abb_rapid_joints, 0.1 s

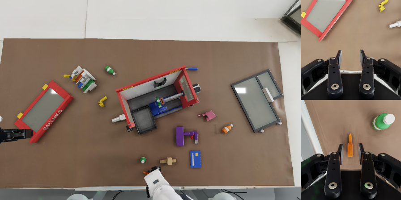R joints 52 -9 11 -156 9 162 -17, 201 8 36, 6 25 -97, 96 -29 -1, 31. L joints -21 -27 15 -117 7 93 -9, 420 419 342, 0 0 -100, 7 -100 0, 40. Camera 451 20 890, 14 -2 -99, 0 -100 2
T_ROB_R: MoveAbsJ [52.1,-9.3,11.3,-156.0,9.0,161.6,-16.7], vmax, fine, tool0;
T_ROB_R: g_MoveTo 30.5;
T_ROB_L: MoveAbsJ [-21.1,-26.6,14.7,-117.4,6.6,92.7,-8.9], vmax, fine, tool0;
T_ROB_L: g_MoveTo 40.2;

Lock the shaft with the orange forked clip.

T_ROB_R: MoveAbsJ [51.9,-7.6,11.6,-156.2,8.3,163.5,-16.1], vmax, fine, tool0;
T_ROB_R: g_MoveTo 30.2;
T_ROB_L: g_MoveTo 40.3;
